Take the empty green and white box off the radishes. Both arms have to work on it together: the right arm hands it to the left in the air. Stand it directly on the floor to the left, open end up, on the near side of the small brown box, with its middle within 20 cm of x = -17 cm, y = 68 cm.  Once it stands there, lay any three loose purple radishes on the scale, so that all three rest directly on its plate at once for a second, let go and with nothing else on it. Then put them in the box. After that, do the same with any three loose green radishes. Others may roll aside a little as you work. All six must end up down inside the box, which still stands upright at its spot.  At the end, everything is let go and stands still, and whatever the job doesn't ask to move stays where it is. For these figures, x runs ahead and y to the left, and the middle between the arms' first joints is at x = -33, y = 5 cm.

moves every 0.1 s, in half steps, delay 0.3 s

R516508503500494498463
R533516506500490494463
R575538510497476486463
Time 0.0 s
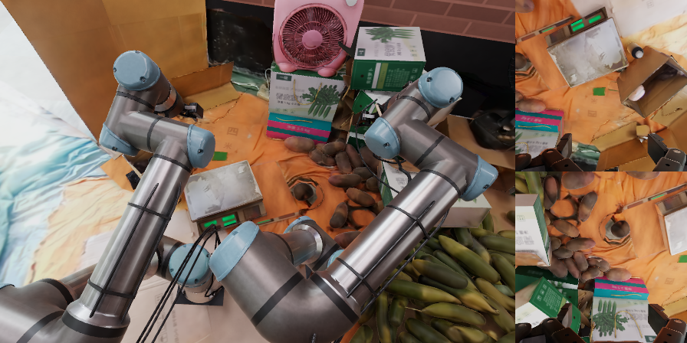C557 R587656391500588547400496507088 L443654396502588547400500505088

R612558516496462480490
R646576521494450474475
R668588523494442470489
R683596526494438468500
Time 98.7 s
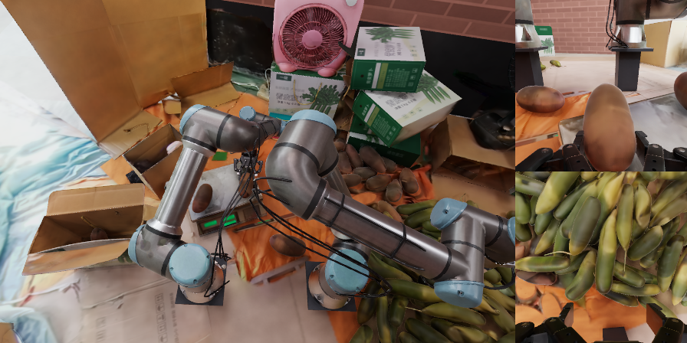C557 R638710298500600500487500401085 L490774412493534406400500508061

L489330493510498499490
L472318476524494498490
L457312459538492497490
L435314443550490496490
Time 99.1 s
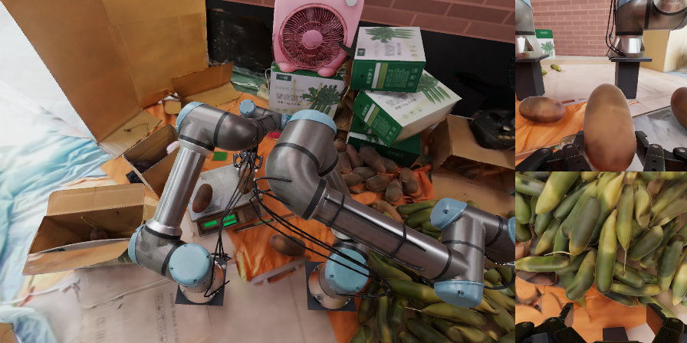C557 R638710298500600500487500401085 L490762412493534406400500508061

L419318432560488495490
L398336422564486495490
L381354415564486495490
L359380408562486495490
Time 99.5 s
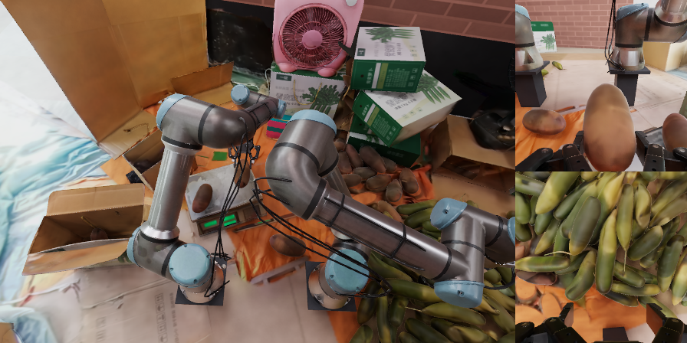C557 R638710298500600500487500401085 L485741408496546411400500505061

L342400404560486495490
L326418401558488496490
L318430398556488496490
L312438396556488496490
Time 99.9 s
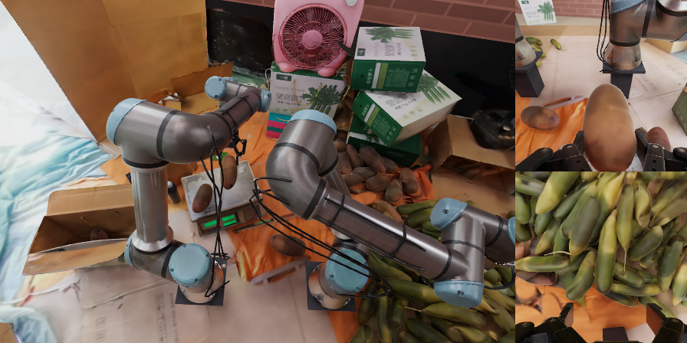C557 R638710298500600500487500401085 L471722398501567426400501499061

L310440396554488496490
L310442396554488496490
L310442396554488496490
L310442396554488498490
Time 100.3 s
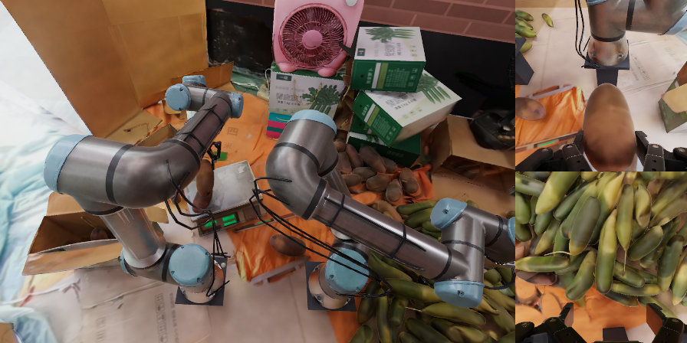C557 R638710298500600500487500401085 L450713387506583444400504495061

L310442396554488498490
L308442396554488498490
L308442396554488498490
L306450400550490498490
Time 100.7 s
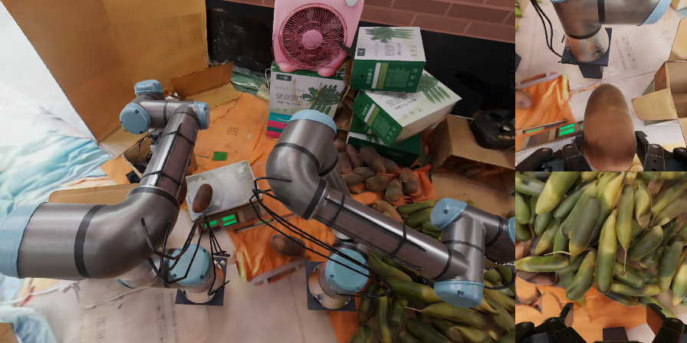C557 R638710298500600500487500401085 L426707374511593464401508491061

L304458403546490499490
L301474409538492499490
L297488413530494500490
L293506421522496500490
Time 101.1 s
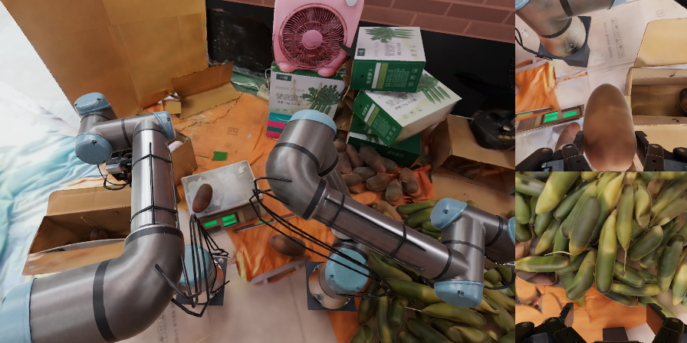C557 R638710298500600500487500401085 L403700363513598485401512488061

L290520428514498501490
L295532435508498501490
L301538441
L334534450
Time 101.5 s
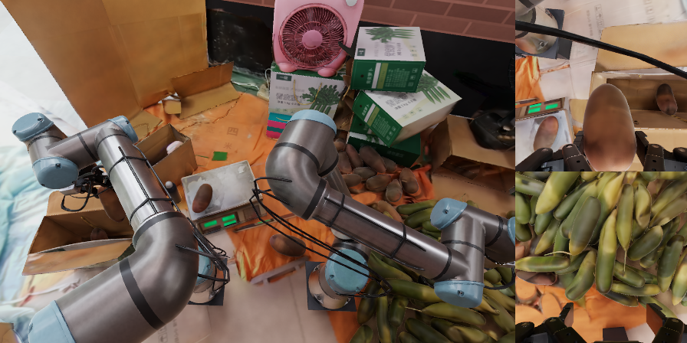C557 R638710298500600500487500401085 L379699352514599499402514487061

L367528462
L412518475
L447510486
L471504492
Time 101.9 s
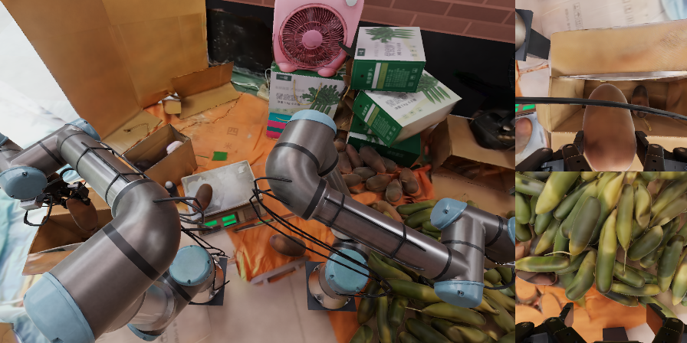C557 R638710298500600500487500401085 L356703345514599501402514486061

L486500497
L492498499
L498496502
L502496502
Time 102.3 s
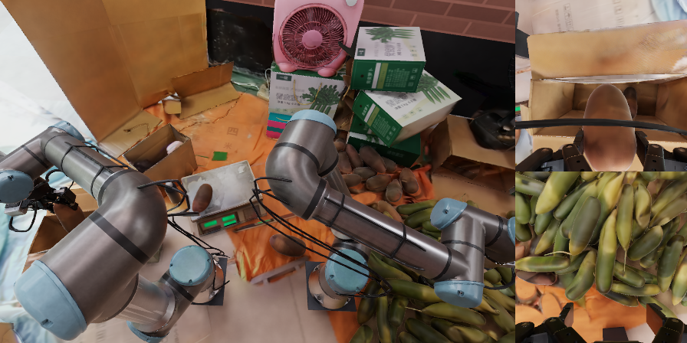C557 R638710298500600500487500401085 L348705343514599501402514486061

L504496502
L506498502
L506498502
L504498502
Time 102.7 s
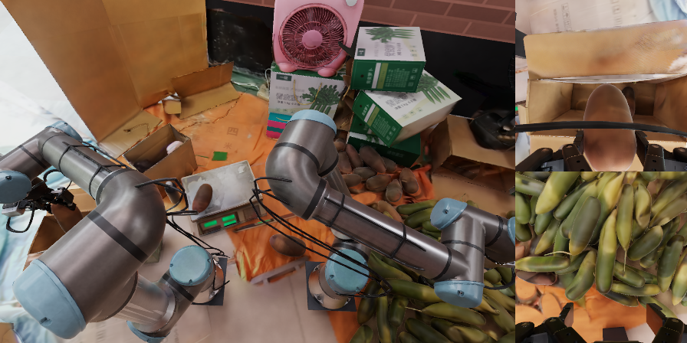C557 R638710298500600500487500401085 L347705342514599502402514486061

hold
hold
hold
hold
hold
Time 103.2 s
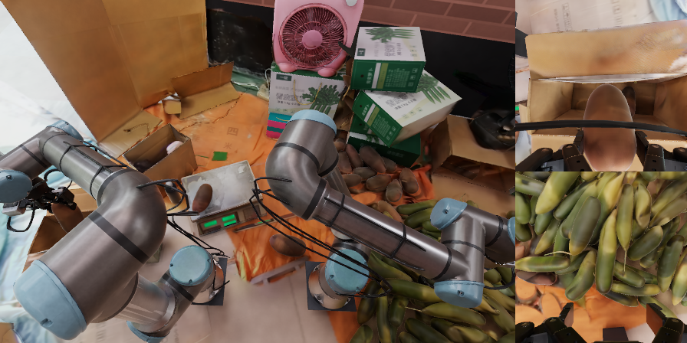C557 R638710298500600500487500401085 L347705343514599502402514486061

L514506503
L529510508500502502490
L535542511
L537570513
L529610510
L519638507
L510660503
L506672502
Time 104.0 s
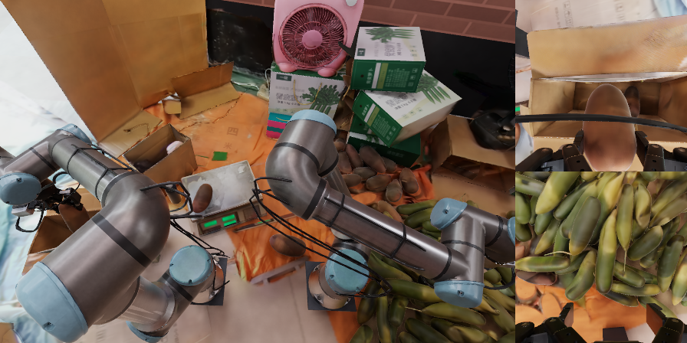C557 R638710298500600500487500401085 L351709344513599501402514487061

L504678500
L502680500
L502676500
L502672500
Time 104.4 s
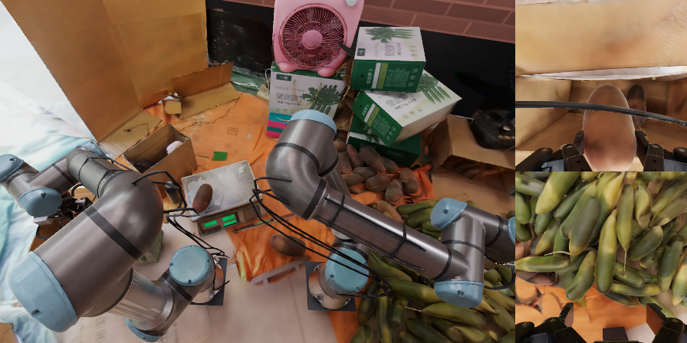C557 R638710298500600500487500401085 L353727345513599502402513487061

L502644500
L502616498
L502578498
L502546498
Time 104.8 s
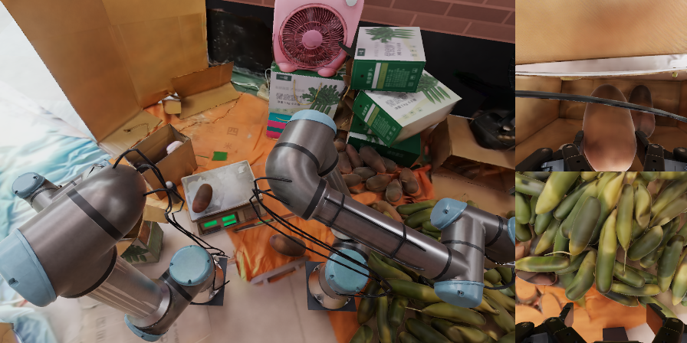C557 R638710298500600500487500401085 L353748345513599502402513487061

L500526500
L500512500
L500506500
hold
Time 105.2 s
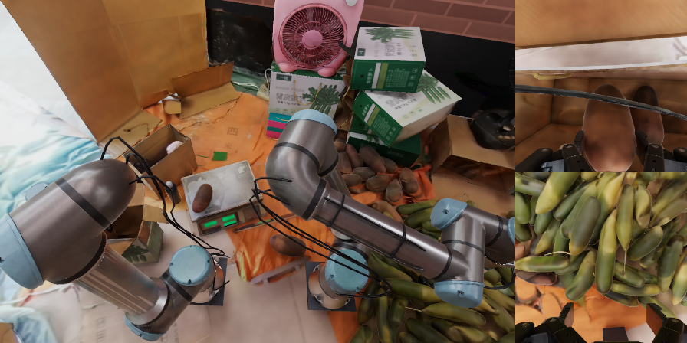C557 R638710298500600500487500401085 L353759344513599502402513487061

L500510500
L500516500
L498520500
L498524500
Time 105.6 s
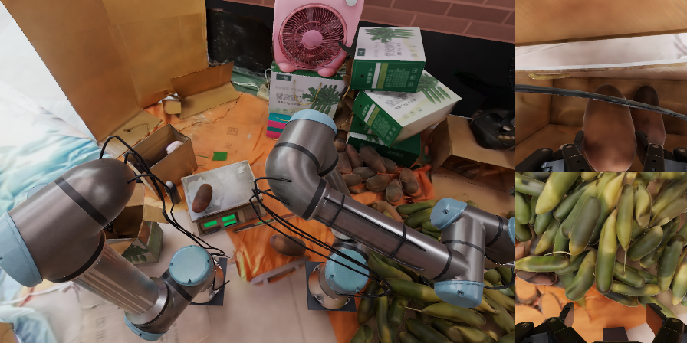C557 R638710298500600500487500401085 L353760344513599502402513487061

L498526500
L500526500
L500520500
L500520500
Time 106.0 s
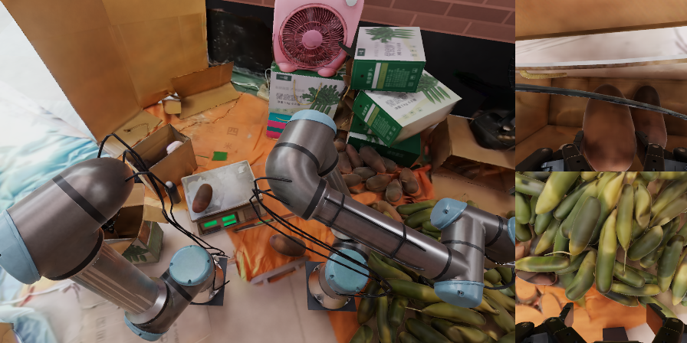C557 R638710298500600500487500401085 L353762344513599501402513487061

L500518500
L500516500
L500516500
L500516500
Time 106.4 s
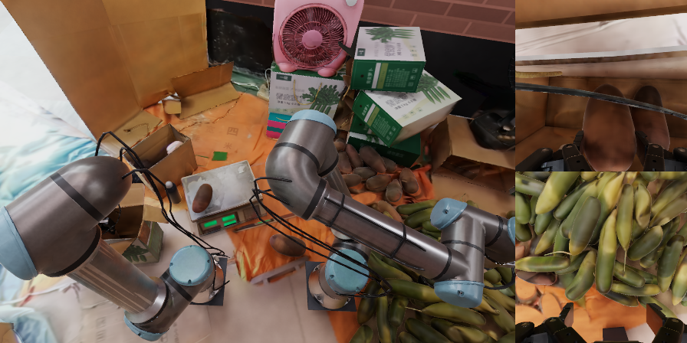C557 R638710298500600500487500401085 L353765345513599501402513487061

L500514500
L500514500
L500512500
L500512500
